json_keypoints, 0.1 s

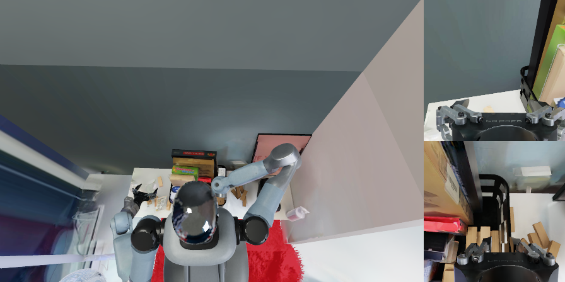R 327 -121 157, 33 -9 -94, -7 -100 7, 32. L 300 334 225, 79 -21 -57, -26 -97 -1, 104. Camera -89 -50 1445, 50 0 -87, -2 -100 -1
{"right": {"points": [288.2, -110.8, 269.9, 329.3, -95.4, 155.3, 325.6, -146.9, 158.7]}, "left": {"points": [204.8, 359.3, 293.7, 283.9, 274.7, 224.5, 315.8, 394.1, 225.3]}}

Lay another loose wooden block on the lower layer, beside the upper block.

{"right": {"points": [302.2, -147.6, 278.0, 342.0, -125.4, 164.1, 338.1, -176.3, 164.2]}}
